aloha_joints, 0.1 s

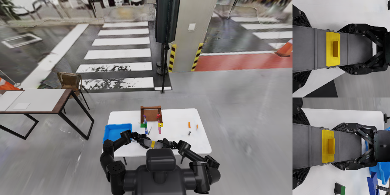R joints -16 -42 54 -94 -18 11 30, 363 -31 30, 21 77 -61, 96 -27 0, 72. L joints -52 36 -89 -66 23 -11 -49, 383 42 23, -18 -69 -71, -96 27 -1, 72. Camera -84 47 1376, 65 1 -76, -2 -100 -3
[-0.902, 0.620, -1.555, -1.160, 0.409, -0.191, -0.861, 0.69, -0.287, -0.733, 0.946, -1.639, -0.308, 0.190, 0.516, 0.69]

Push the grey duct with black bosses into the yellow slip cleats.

[-0.902, 0.620, -1.555, -1.160, 0.409, -0.190, -0.861, 0.30, -0.294, -0.720, 0.950, -1.637, -0.305, 0.202, 0.514, 0.31]
